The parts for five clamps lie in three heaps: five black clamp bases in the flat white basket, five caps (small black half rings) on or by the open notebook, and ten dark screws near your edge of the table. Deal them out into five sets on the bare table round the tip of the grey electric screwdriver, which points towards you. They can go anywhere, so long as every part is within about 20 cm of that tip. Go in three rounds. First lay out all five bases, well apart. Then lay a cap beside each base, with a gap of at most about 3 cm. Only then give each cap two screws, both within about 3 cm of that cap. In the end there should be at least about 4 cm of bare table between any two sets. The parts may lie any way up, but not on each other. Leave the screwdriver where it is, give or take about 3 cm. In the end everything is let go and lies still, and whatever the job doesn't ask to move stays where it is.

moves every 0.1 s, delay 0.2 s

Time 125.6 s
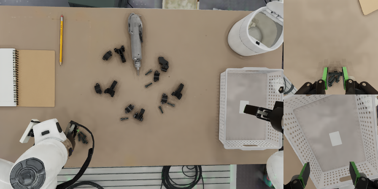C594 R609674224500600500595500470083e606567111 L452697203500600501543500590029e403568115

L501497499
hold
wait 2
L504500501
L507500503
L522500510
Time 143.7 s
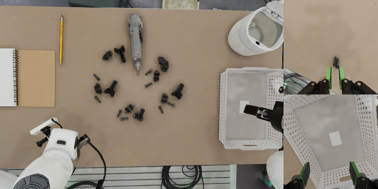C594 R609674224500600500595500470083e606567111 L458690198500600500582500557015e402568109

L497527507
L499523503
L499518502
L500510501
L500506501
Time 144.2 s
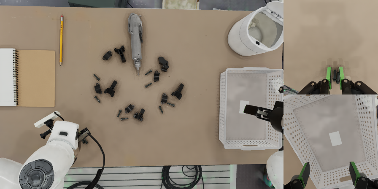C594 R609674224500600500595500470083e606567111 L456701201500600500582500557015e405568117

L500502500500499500485
L499501500500499500485
L500501500500500500487
L500501500500500500495
L500496500
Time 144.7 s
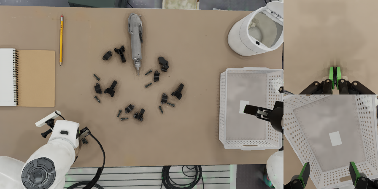C594 R609674224500600500595500470083e606567111 L456703201500600500582500558005e406569118

L500490500
L500475500
L500464499
L499470499
L499483498
L500497499
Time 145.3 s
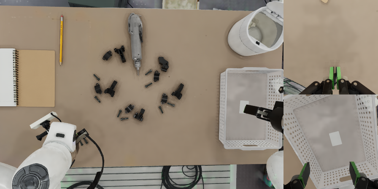C594 R609674224500600500595500470083e606567111 L456692201500600500582500558005e404568113

hold
hold
hold
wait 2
L501500505
L502500509
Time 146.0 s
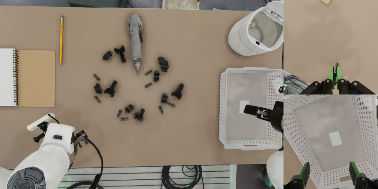C594 R609674224500600500595500470083e606567111 L456690201500600500582500558005e403568111

L506501530
L508501548
L511501566
L512502569
L513500570
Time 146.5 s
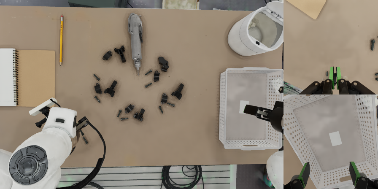C594 R609674224500600500595500470083e606567111 L459690215501600500582499558005e407570122

L512500570
L513500571
L513500571
L513503570
L513505569
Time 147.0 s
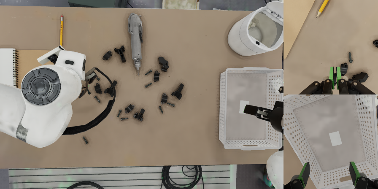C594 R609674224500600500595500470083e606567111 L466690252501600500582499558005e416581150

L510516555
L508525541
L504527520
L501521509
L499511501
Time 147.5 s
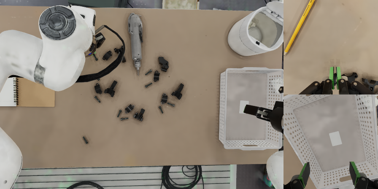C594 R609674224500600500595500470083e606567111 L471699279501600499582500558005e423602172

L499506502
L499504501501500500514
L499502501501500500511
L499501501500500501510
hold
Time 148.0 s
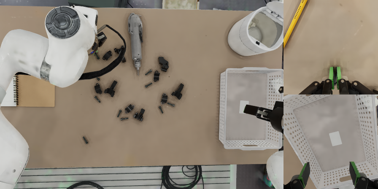C594 R609674224500600500595500470083e606567111 L471703280500600500582500558009e424606174

hold
hold
hold
hold
L500493500
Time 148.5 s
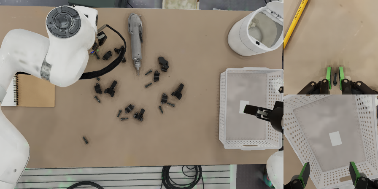C594 R609674224500600500595500470083e606567111 L471703280500600500582501557015e424605174

L500486499
L499470487
L498461476
L496472455500501500500
L494490442
L494504433500502499500
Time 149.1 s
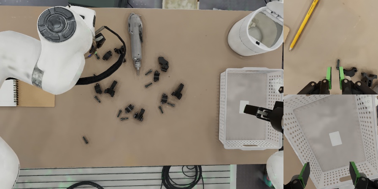C594 R609674224500600500595500470083e606567111 L470691274499600500582501557015e422597167

L493502433
L492499432500502499500
L493500433
L493500433501502499500
L493500433
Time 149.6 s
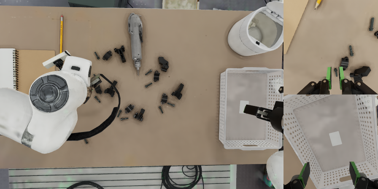C594 R609674224500600500595500470083e606567111 L467690240500600499584501554015e415577144

L493500432500502500500
L493500433
L495500443500502499500
L495500450
L496500470
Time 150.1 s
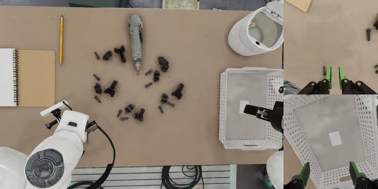C594 R609674224500600500595500470083e606567111 L464690206499600499586501551015e406569119

L498500485
L500500497
L501501498
hold
hold
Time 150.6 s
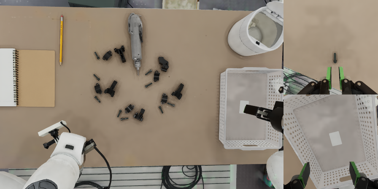C594 R609674224500600500595500470083e606567111 L462690195500600500586500550015e402568109

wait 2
L498507504
L495514509500501500500
L495523510
L496527507
L499523502
L499518501
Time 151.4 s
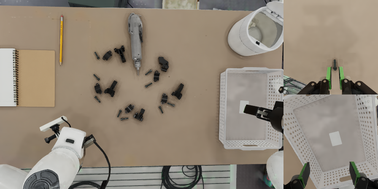C594 R609674224500600500595500470083e606567111 L461697197500600499587500550015e404568113

L499509501
L499505501
L499502501501500501485
L499501501501500501485
L499501500500500500488
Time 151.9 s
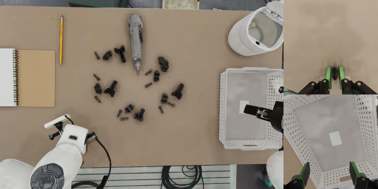C594 R609674224500600500595500470083e606567111 L461703197500600500587500550014e406569118

L498499500500500500495
L498494500500500500495
L499488500500500500495
L498474499
L498465499
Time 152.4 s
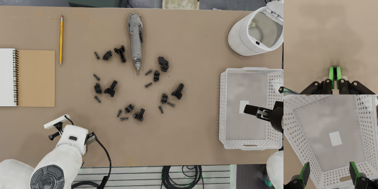C594 R609674224500600500595500470083e606567111 L461702198500600501587500550005e406568117

L498469499
L499483498
L500497500
hold
hold
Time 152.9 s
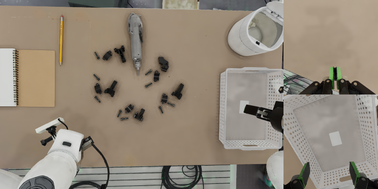C594 R609674224500600500595500470083e606567111 L460689197500600500587500550005e402568109

hold
hold
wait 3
L501500504
L502500507
L505500525500502500495
